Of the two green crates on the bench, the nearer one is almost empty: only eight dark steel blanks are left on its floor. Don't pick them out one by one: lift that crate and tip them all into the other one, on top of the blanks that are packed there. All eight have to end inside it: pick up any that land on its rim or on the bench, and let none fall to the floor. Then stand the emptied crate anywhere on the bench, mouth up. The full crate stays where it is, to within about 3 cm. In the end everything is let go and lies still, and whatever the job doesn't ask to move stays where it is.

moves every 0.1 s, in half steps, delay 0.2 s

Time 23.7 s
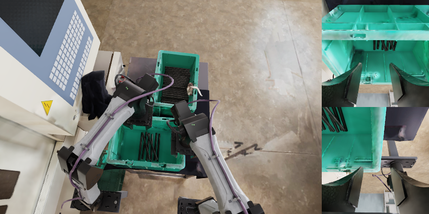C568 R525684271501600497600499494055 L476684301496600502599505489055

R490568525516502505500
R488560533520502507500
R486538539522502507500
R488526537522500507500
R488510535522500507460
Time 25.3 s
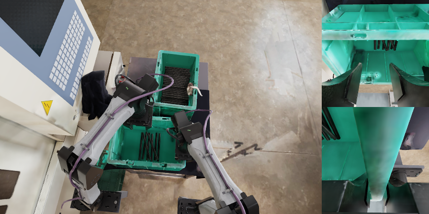C568 R526700270498600495600502495019 L476684301495600502599505489055

R588486500506502494490
R580486495504500492490
R568486494504498492490
R559488494502496492490
R553490493502496492490
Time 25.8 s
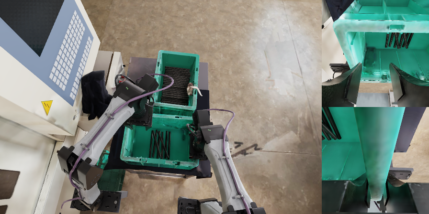C568 R539700271496600498600504492018 L476684301495600502599505489055

R547490493500496492490
R541492493500496492490
R539492492500498492490
R535492492500498492490
R537494492500498492490
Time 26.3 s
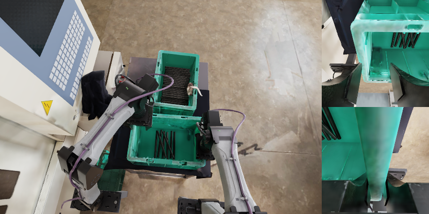C568 R546700271495600499600505493018 L476684301495600502599505489055

R539496490499498490490
R537496492499498490490
R533496492499498490490
R529496492499498490490
R527496492499498490490
